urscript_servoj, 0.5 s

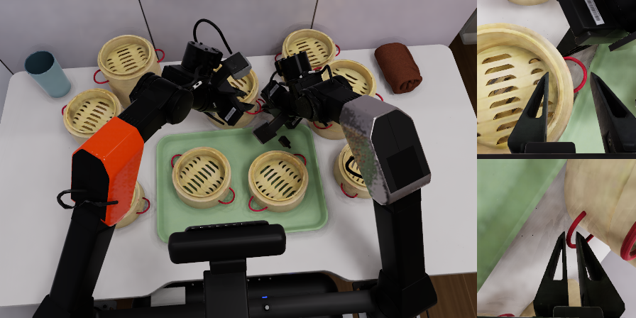R joints 22 129 -93 20 11 -113, 463 -110 30, 42 47 -78, 51 59 63, 9. L joints -34 138 -129 35 -21 18, 433 -50 104, 31 -69 -65, -90 -43 3, 35. Camera -31 -15 832, 41 -1 -91, -7 -100 -2
servoj([0.3844, 2.2433, -1.6313, 0.3434, 0.1892, -1.9767]) # right
rq_move(231) # right
servoj([-0.5962, 2.4113, -2.2569, 0.6028, -0.3693, 0.3209]) # left
rq_move(158) # left

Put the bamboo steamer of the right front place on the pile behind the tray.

servoj([0.3726, 2.1810, -1.6118, 0.3910, 0.1955, -1.9829]) # right
rq_move(198) # right
servoj([-0.4798, 2.1764, -1.9229, 0.5110, -0.4375, 0.7952]) # left
rq_move(203) # left
